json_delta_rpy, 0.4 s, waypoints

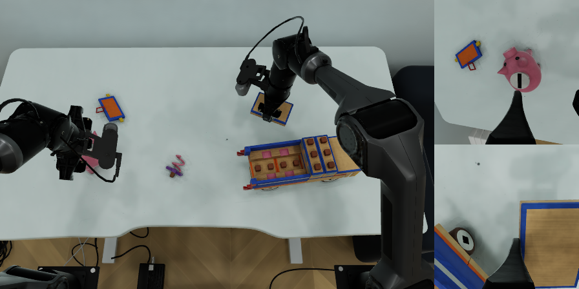R 433 -141 104, 1 0 -100, 92 -40 1, 63. L 280 286 188, 25 6 -97, -97 8 -24, 59. Camera -3 6 854, 40 -1 -92, 0 -100 1

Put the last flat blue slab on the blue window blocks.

{"right": {"position": {"x": -59.2, "y": -58.0, "z": 69.0}, "rotation": {"roll": -0.2, "pitch": 0.4, "yaw": -30.3}, "grip": 0.22}, "left": {"rotation": {"roll": 0.1, "pitch": 0.0, "yaw": 0.0}}}
